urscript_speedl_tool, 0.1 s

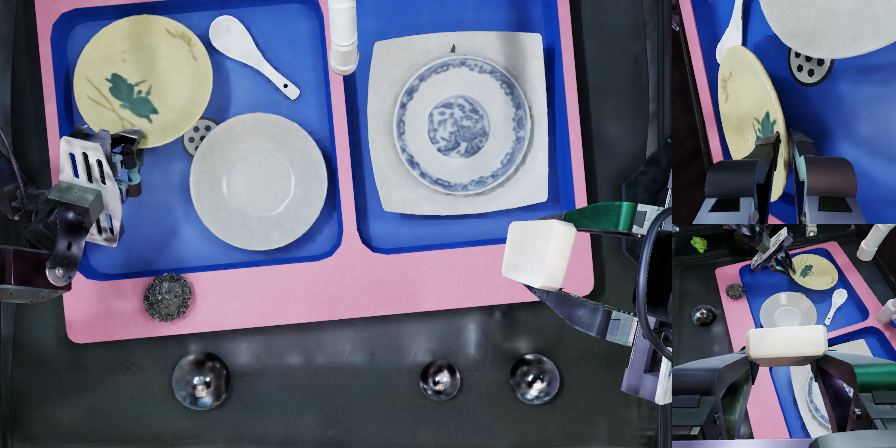R 156 499 -27, -74 64 18, 24 0 97, 36. L -229 802 94, 19 70 69, -10 71 -70, 4. Camera 859, 1 100 -1, 100 -1 0

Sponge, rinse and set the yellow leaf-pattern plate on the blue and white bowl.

speedl(in_tool([0.000, 0.000, 0.000, 0.00, 0.00, 0.00]), a=5) # right
rq_move(255) # right
speedl(in_tool([0.071, -0.073, -0.084, 0.08, 0.55, 0.38]), a=5) # left
rq_move(255) # left
